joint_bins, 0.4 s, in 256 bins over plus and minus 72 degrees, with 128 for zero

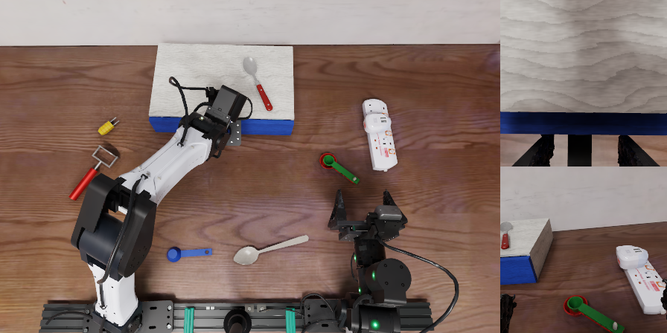R joints -5 0 0 -4 -5 2, 243 -264 177, 100 -3 -9, -3 -100 -3, 93. L joints -30 120 88 -33 -11 -25, 451 40 67, 47 -2 -88, -4 -100 0, 40. Camera 75 -21 866, 32 -1 -95, -1 -100 1

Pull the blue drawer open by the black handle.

128 128 128 128 128 128 255 128 127 127 129 128 128 0
